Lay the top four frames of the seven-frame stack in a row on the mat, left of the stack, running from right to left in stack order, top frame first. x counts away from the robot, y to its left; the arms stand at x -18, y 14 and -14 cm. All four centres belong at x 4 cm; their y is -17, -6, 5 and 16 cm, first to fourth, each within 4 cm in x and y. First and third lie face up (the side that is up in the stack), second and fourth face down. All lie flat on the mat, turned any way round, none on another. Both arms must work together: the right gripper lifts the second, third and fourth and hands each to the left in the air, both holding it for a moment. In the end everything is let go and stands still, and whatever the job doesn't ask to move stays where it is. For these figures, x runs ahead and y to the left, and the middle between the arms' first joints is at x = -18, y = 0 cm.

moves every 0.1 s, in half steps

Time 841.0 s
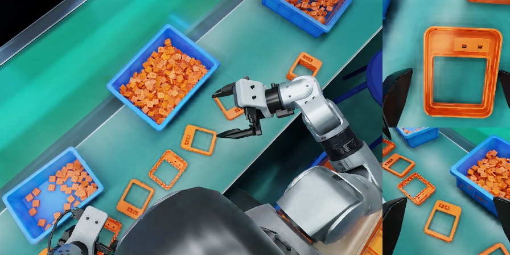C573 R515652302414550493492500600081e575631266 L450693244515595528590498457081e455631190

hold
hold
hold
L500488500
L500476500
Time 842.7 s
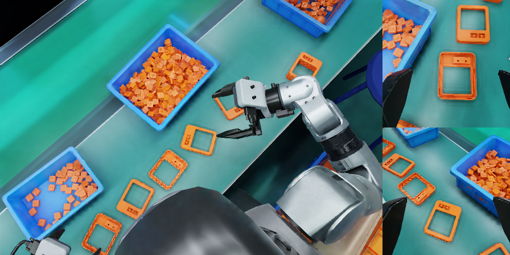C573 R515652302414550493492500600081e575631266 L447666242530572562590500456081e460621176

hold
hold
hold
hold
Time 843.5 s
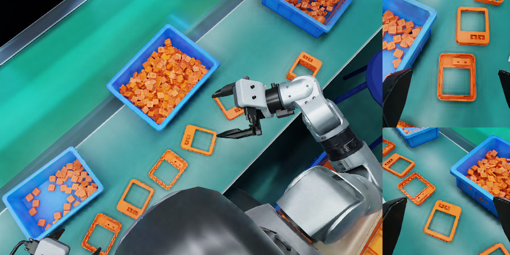C573 R515652302414550493492500600081e575631266 L447666242531572563590500456081e460621176

hold
hold
hold
hold
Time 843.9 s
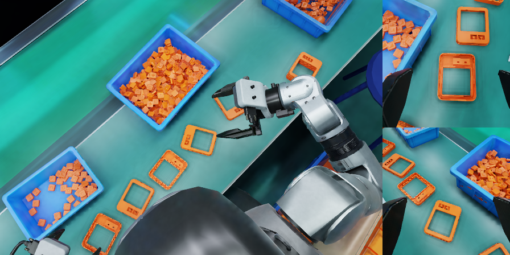C573 R515652302414550493492500600081e575631266 L447666242531572563590500456081e460621176

hold
hold
hold
hold
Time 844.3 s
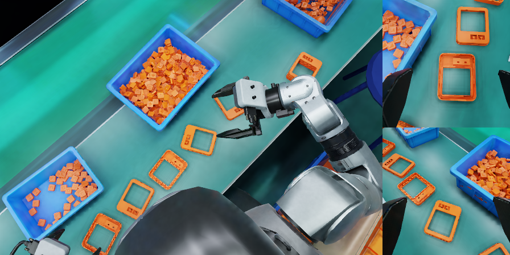C573 R515652302414550493492500600081e575631266 L447666242531572563590500456081e460621176

done
